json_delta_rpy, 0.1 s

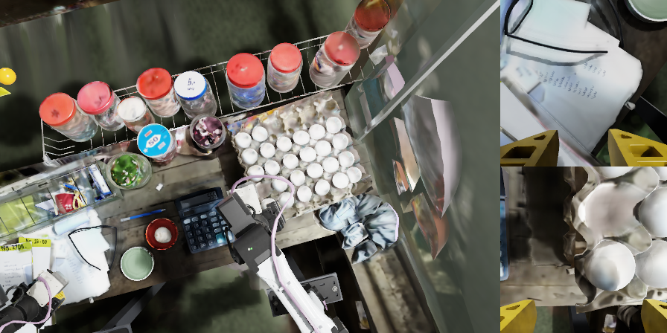R 270 -238 194, 17 -16 -97, 15 -97 19, 63. L 209 320 167, 15 -22 -96, -82 -57 1, 30. Camera 350 -231 1235, 4 -1 -100, -24 -97 0

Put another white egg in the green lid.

{"right": {"position": {"x": -0.1, "y": -2.1, "z": -2.0}, "rotation": {"roll": -0.1, "pitch": 0.0, "yaw": -0.2}, "grip": 0.68}}
